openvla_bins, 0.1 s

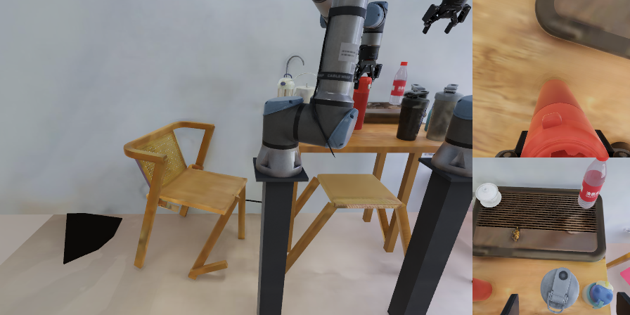R 794 -497 1079, -1 62 79, 100 -2 3, 88. L 552 -307 1180, -1 92 39, 96 -10 24, 63. Camera 384, 0 -92 -40

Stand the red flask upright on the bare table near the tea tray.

128 128 128 128 128 128 255 128 128 128 128 128 128 68
